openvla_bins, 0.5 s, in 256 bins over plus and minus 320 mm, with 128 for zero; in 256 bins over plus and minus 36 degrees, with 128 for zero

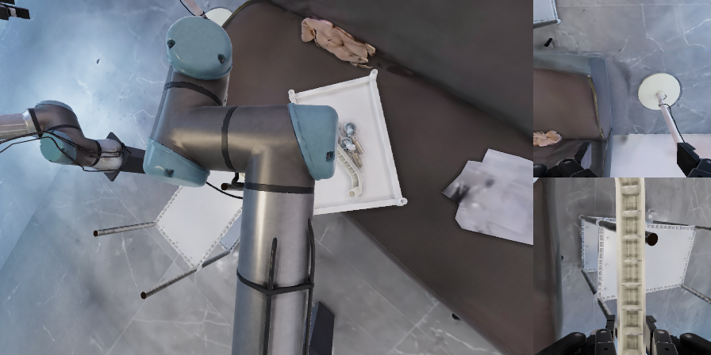R -149 -94 568, -23 19 95, -63 72 -30, 32. L -643 -449 612, 56 -31 77, -73 -62 29, 88. Camera 875, -31 -7 -95

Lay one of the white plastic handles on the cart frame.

94 137 116 129 147 57 0 128 128 128 128 128 128 255
